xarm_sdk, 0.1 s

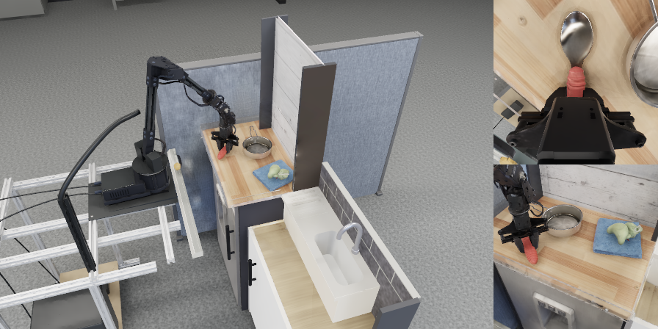R 253 96 17, -1 -1 -100, 76 -65 0, 22. Camera -13 -979 878, 23 73 -65, 95 -31 -1
arm.set_servo_cartesian([253.0, 95.9, 16.8, -179.9, 0.6, 49.3])
arm.set_gripper_position(330)

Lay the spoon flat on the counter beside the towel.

arm.set_servo_cartesian([258.8, 97.3, 57.4, -180.6, -0.6, 49.3])
arm.set_gripper_position(0)
